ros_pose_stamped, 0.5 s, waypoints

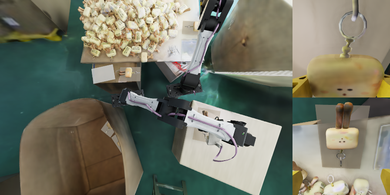R 477 -401 133, 5 -1 -100, -97 24 -5, 94. L -223 -254 173, 10 -5 -99, 13 99 -3, 67. Camera -115 23 866, 14 5 -99, -16 -98 -8
right_pose: {position: {x: 0.4769, y: -0.4006, z: 0.1327}, orientation: {x: -0.617, y: 0.787, z: -0.019, w: 0.016}}
right_gripper: {position: 0.0942}
left_pose: {position: {x: -0.2231, y: -0.2544, z: 0.1734}, orientation: {x: 0.065, y: 0.996, z: -0.021, w: 0.049}}
left_gripper: {position: 0.0673}

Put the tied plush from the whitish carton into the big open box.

right_pose: {position: {x: 0.4771, y: -0.4003, z: 0.1332}, orientation: {x: -0.616, y: 0.787, z: -0.019, w: 0.019}}
right_gripper: {position: 0.0944}
left_pose: {position: {x: -0.2237, y: -0.2589, z: 0.1887}, orientation: {x: 0.065, y: 0.996, z: -0.042, w: 0.046}}
left_gripper: {position: 0.0516}
